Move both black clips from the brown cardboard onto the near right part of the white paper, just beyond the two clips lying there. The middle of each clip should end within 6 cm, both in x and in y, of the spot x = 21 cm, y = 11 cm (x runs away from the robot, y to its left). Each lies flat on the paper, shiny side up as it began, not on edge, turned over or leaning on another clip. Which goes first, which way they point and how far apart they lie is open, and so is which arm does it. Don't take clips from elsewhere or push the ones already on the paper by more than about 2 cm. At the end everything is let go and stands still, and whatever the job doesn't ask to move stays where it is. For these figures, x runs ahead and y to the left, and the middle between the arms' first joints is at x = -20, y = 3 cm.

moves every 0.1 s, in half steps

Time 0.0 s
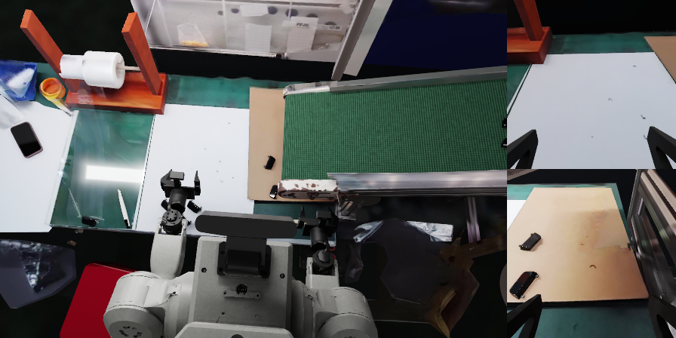C570 R555821330503539592600504495089e540793172 L437816363506535593600502492089e430807204

L524508500498514504500
R504502498 L544516501495528508500
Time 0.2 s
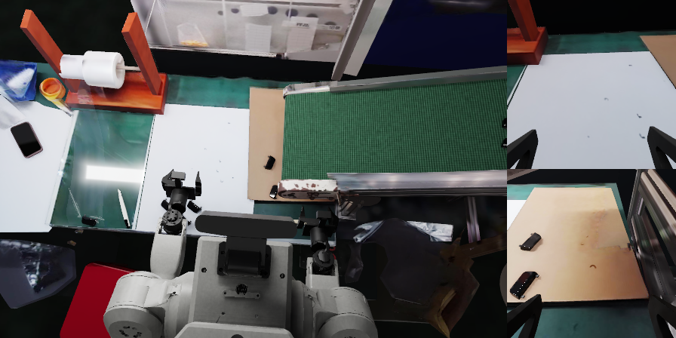C570 R555821330503539592600504495089e540793172 L441817362512536592599503486089e427807204

R504502498 L556522500493538511500
L546522502495536512500
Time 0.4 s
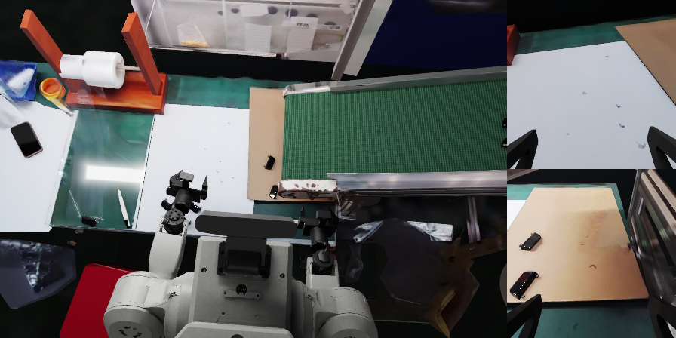C570 R555821330503539592600504495089e540793172 L446819361521539590597504476089e422807205

L548518504495536512500
L549518506495536512500
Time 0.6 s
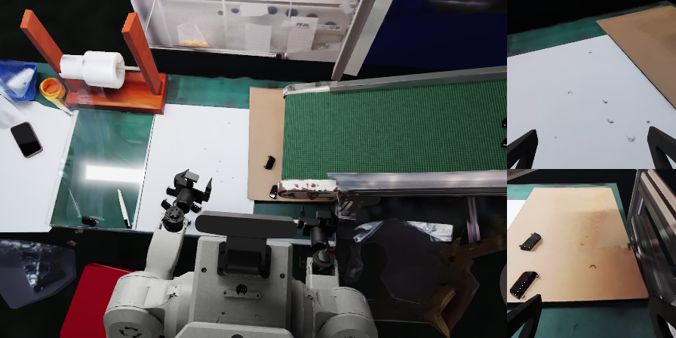C570 R555821330503539592600504495089e540793172 L453822361533542585591507460089e413806209

L555518506495538512500
L549516506495536512500
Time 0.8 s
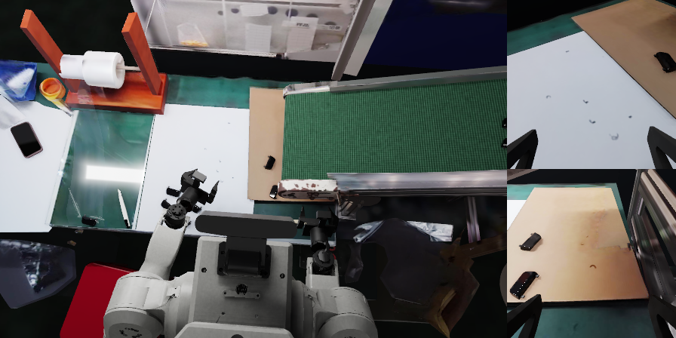C570 R555821330503539592600504495089e540793172 L459824361543545578585509448089e406806214

L549516506495536512500
L549516508497536512500
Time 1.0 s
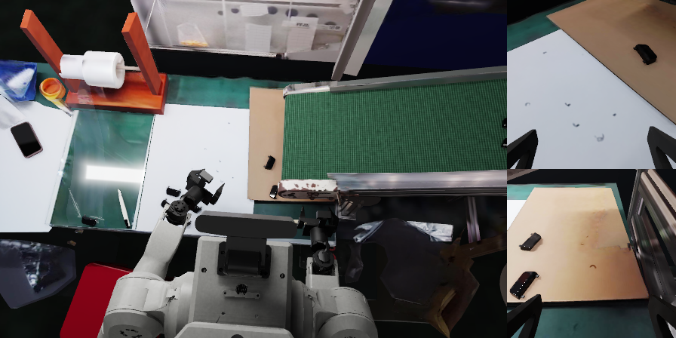C570 R555821330503539592600504495089e540793172 L465827360552548571577511437089e401806219

L549518508497536512500
L547516510497536512500
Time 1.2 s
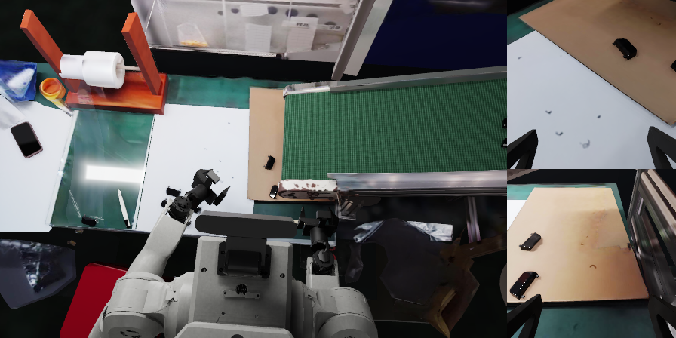C570 R555821330503539592600504495089e540793172 L471829359559551562567512427089e396806226

L549514510497536510500
L549514512497536510500
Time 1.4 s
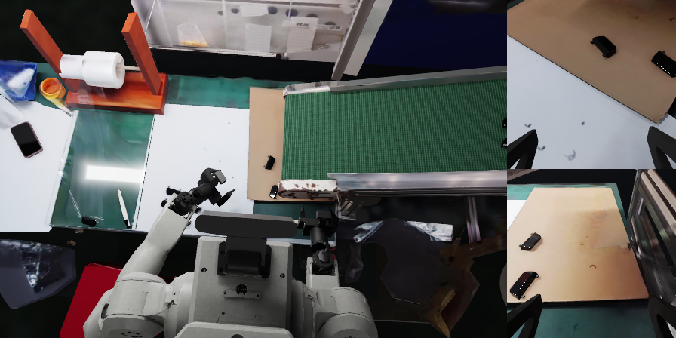C570 R555821330503539592600504495089e540793172 L477832359565555553556511418089e392806233

L547514514497536512500
L549512512497536512500
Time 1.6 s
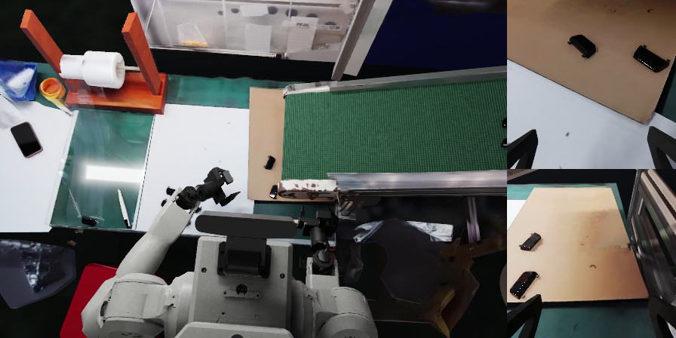C570 R555821330503539592600504495089e540793172 L483834358569559542544511411089e390806242

L549508516499536510500
L549510516499536510500
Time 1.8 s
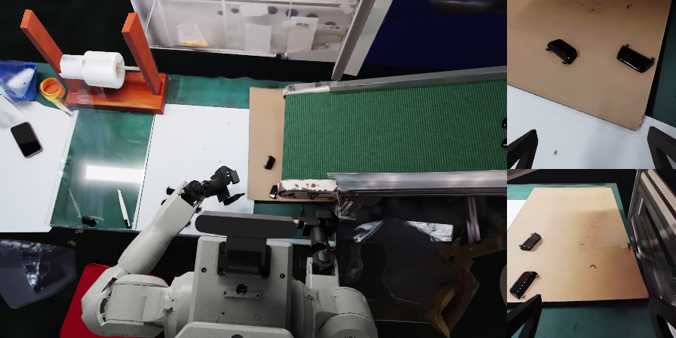C570 R555821330503539592600504495089e540793172 L487836357572561534535511407089e389805248

L549512516499534510500
L551510516499534510500
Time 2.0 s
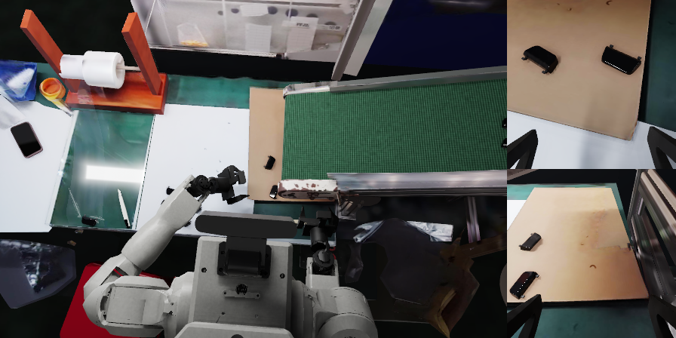C570 R555821330503539592600504495089e540793172 L494839356574564520519509402089e389805258

L553508516497536510500
L555508516497536508500
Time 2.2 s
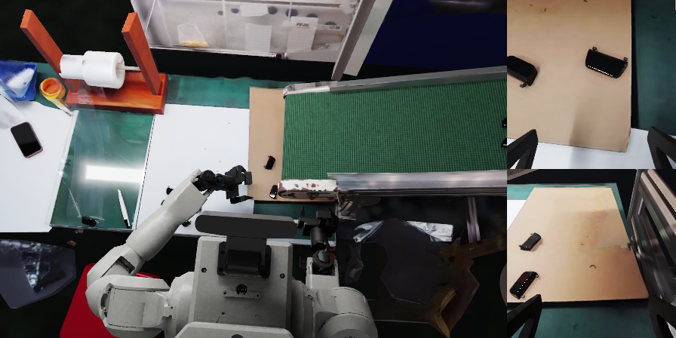C570 R555821330503539592600504495089e540793172 L499841356573568508505507400089e391804267

L554506518499536508500
L559506516499534508500
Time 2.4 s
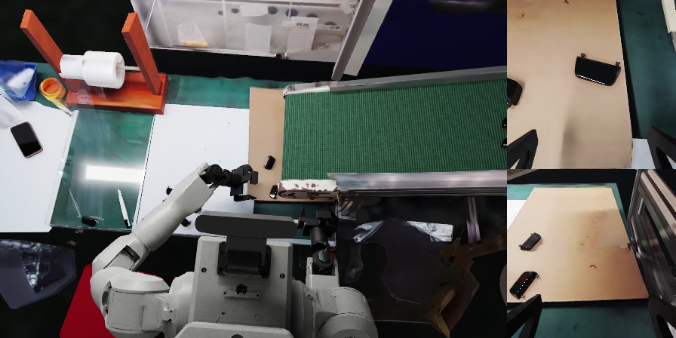C570 R555821330503539592600504495089e540793172 L502843356572569500495506400089e393804273

L539498515500520504500
L535496515500518504500
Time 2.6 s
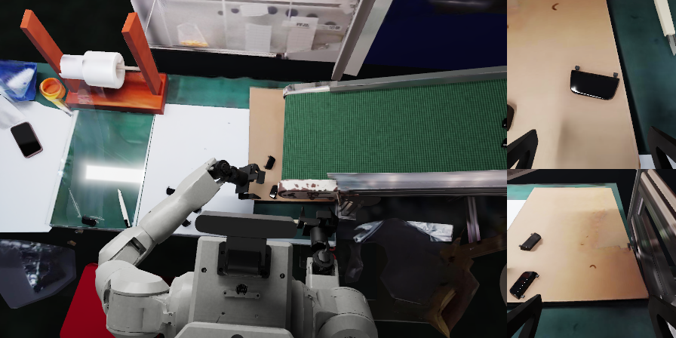C570 R555821330503539592600504495089e540793172 L508844356570571492484504401089e397804280

L535504505498520504500
L535508507498520506500
